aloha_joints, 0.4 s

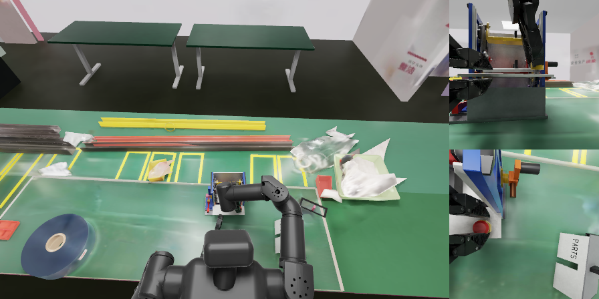R joints -101 -8 112 -94 136 -79 -48, 427 -72 146, 2 -26 -97, -100 -6 0, 28. L joints 9 25 -59 -109 -78 50 15, 384 34 118, 98 -20 -2, -2 0 -100, 18. Camera -105 0 1324, 64 2 -77, 4 -100 1
[0.163, 0.440, -1.038, -1.899, -1.353, 0.870, 0.261, 0.16, -1.756, -0.141, 1.955, -1.636, 2.370, -1.373, -0.836, 0.26]

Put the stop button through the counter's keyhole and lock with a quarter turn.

[0.163, 0.440, -1.038, -1.899, -1.353, 0.870, 0.261, 0.17, -1.755, -0.131, 1.969, -1.621, 2.349, -1.361, -0.815, 0.13]
